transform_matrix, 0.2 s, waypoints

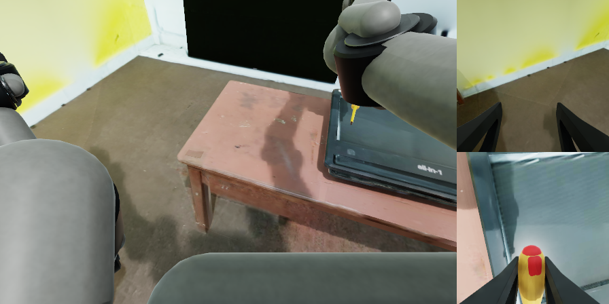R 593 -298 133, 13 -32 -94, -45 -86 23, 22. L 512 580 245, 71 67 -21, 67 -74 -10, 50. Base. Camera 63 61 482, 67 -1 -74, 0 -100 1
right matrix: 0.882 -0.453 0.128 0.593 -0.397 -0.862 -0.316 -0.298 0.253 0.228 -0.940 0.133; gripper: 0.022
left matrix: 0.217 0.668 0.712 0.512 0.071 -0.738 0.671 0.580 0.974 -0.095 -0.207 0.245; gripper: 0.050
base: 0.000 0.000 0.000

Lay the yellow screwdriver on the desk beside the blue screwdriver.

right matrix: 0.883 -0.452 0.129 0.593 -0.396 -0.863 -0.314 -0.298 0.253 0.227 -0.940 0.133; gripper: 0.000
left matrix: 0.216 0.668 0.712 0.512 0.070 -0.738 0.671 0.580 0.974 -0.095 -0.206 0.245
base: 0.002 -0.010 -0.018
